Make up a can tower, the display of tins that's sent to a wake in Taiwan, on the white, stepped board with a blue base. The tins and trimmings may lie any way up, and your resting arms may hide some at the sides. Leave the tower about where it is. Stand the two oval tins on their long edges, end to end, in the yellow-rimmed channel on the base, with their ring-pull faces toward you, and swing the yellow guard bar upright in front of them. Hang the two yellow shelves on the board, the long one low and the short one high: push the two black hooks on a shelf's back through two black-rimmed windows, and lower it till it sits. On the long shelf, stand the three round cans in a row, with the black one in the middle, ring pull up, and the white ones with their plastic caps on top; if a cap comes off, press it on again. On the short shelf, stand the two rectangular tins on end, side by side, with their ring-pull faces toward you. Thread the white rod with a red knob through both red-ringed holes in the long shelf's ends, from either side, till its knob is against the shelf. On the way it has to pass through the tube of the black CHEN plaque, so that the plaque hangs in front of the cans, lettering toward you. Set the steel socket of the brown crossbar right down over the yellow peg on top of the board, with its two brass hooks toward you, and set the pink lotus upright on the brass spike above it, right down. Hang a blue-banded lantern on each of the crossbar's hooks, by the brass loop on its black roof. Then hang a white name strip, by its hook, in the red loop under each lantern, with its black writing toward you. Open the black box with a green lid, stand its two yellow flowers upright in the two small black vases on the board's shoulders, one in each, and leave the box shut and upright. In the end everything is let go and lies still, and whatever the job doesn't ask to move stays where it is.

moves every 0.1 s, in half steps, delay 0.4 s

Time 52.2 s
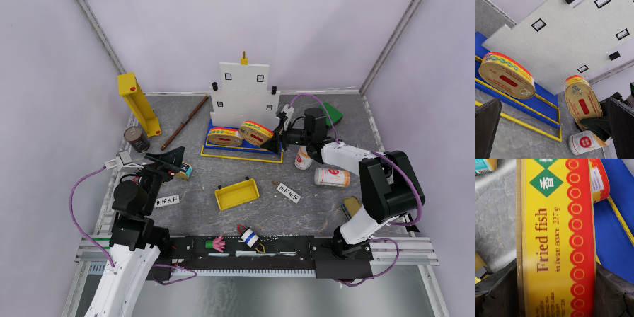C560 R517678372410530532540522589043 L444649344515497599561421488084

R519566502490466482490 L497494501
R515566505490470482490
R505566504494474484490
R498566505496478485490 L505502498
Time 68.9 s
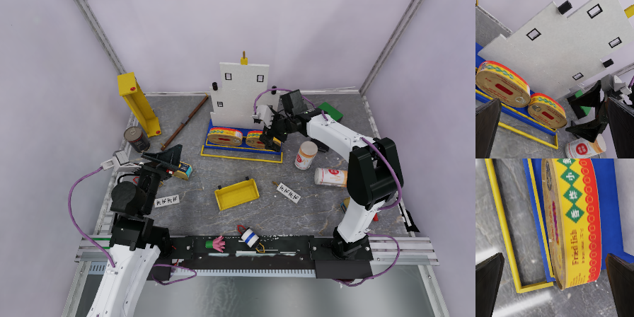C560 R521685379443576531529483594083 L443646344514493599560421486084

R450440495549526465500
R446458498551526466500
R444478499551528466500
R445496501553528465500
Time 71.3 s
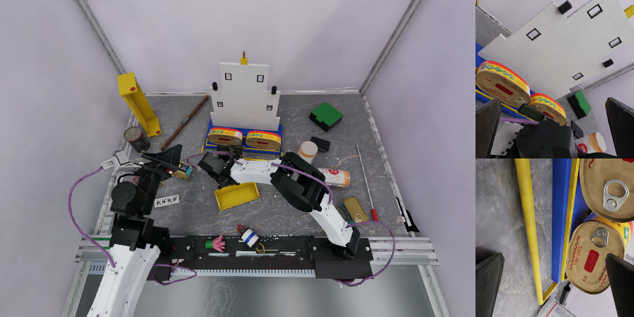C560 R495703371511560579504420560083 L443646344514493599560421486084

R499490502
R500490500
R500492500
R502494501
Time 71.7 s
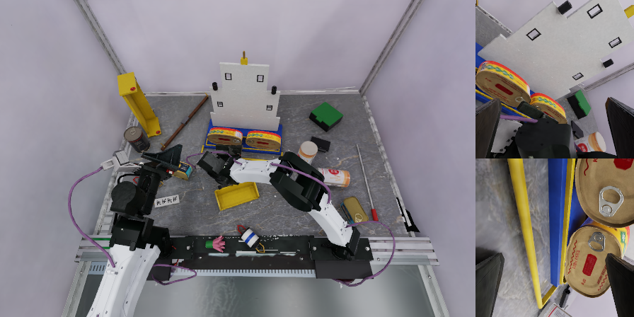C560 R494703372510559580505419559083 L443646344514493599560421486084

R502494501
R500494500
R500494500
R501494498
R501496498
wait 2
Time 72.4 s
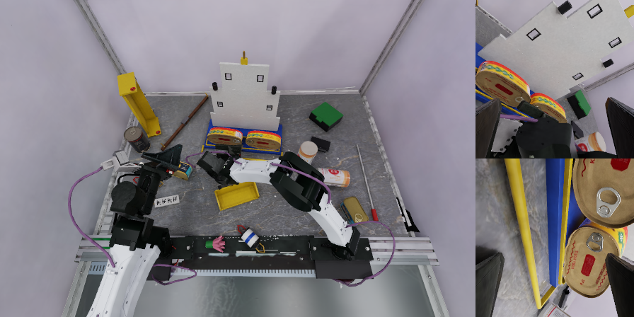C560 R494703372510559580505419558083 L443646344514493599560421486084

R505506504502500501500
R508512512
R507520514
R509530515498500499500
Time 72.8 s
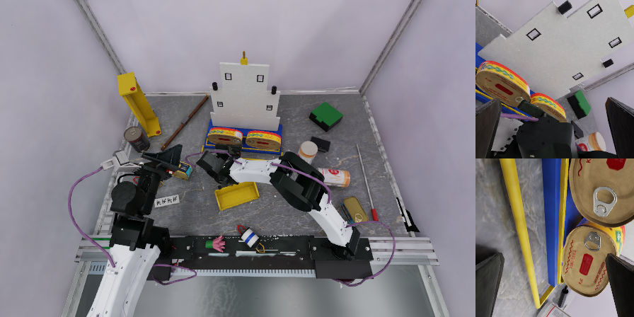C560 R494702372510558581505419558083 L443646344514493599560421486084

R505526522497498501500
R499522526
R502520525497500501500
R504518521497500501500
R500516515
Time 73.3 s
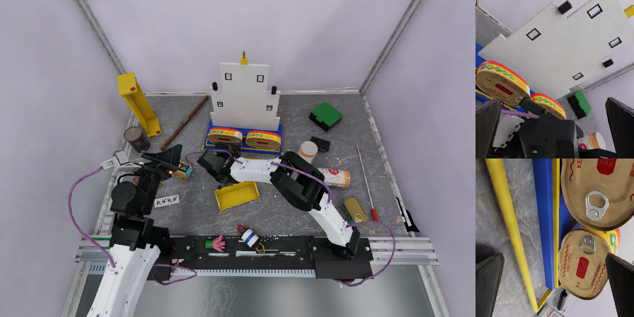C560 R493702374509557582507418556083 L443646344514493599560421486084

R496516514497498503500
R501498512494496499500
R507480508490496498500
R509474513486496498500
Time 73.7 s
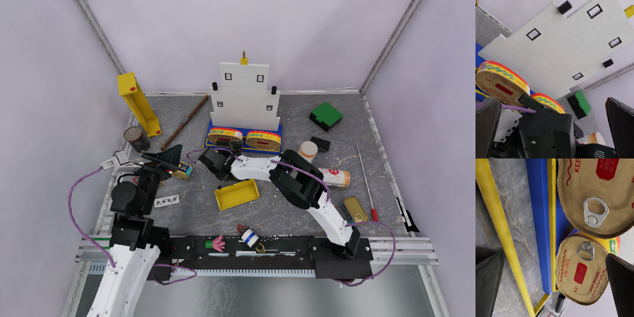C560 R494703376511557582506418556083 L443646344514493599560421486084

R511468520481496498500
R513472525478498499500
R515476531478498499500
R516480533478498501500
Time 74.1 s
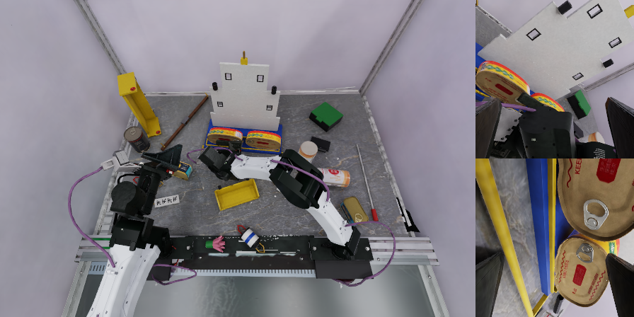C560 R494703377511558581505419558083 L443646344514493599560421486084

R513490530478498501500
R510500531476496500500
R506508531476496500500
R503516537482496501500
